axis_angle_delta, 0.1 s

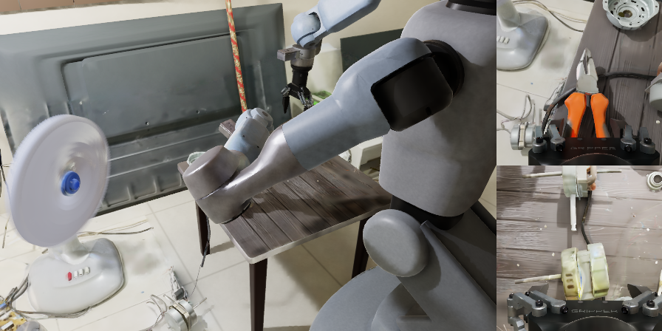R 575 -205 572, 0 10 -100, 99 -16 -2, 103. L 544 132 445, 42 2 -91, 5 -100 0, 64. Camera -285 779 1196, 63 -57 -53, -67 -74 0

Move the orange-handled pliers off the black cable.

right position: 0.0 0.0 0.0; rotation: -0.83 -0.36 0.43 0.1
left position: -3.2 0.1 1.2; rotation: 0.01 -0.35 -0.94 2.2; gripper: 2.3
